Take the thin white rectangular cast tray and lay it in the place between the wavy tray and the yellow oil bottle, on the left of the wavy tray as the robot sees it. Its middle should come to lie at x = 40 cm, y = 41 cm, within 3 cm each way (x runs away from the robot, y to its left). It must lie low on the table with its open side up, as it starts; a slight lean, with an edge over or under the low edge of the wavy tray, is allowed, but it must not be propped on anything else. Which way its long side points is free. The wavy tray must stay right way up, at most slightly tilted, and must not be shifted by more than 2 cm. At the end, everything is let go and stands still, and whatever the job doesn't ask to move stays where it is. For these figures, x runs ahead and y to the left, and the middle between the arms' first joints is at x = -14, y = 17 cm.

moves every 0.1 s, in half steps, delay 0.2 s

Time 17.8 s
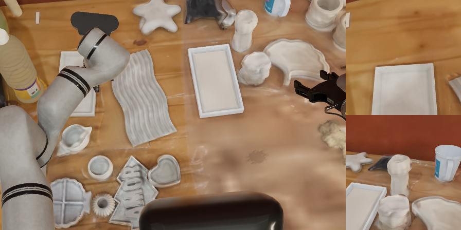C565 R583715375466557575591501541063e608698270 L453731385478591535597522503021e444655310

L499448472
L495484491
hold
hold
hold
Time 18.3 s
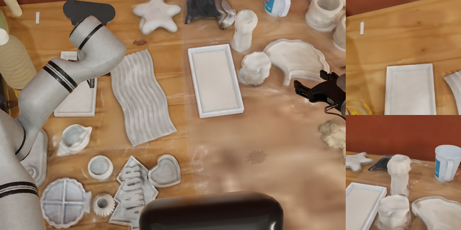C565 R583715375466557575591501541063e608698270 L453717379478591535597522503021e438648310

hold
hold
hold
hold
hold
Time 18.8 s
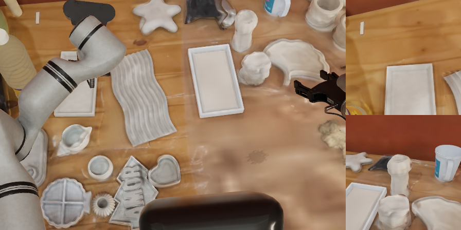C565 R583715375466557575591501541063e608698270 L453717379478591535597522503021e438648310

hold
hold
hold
hold
hold
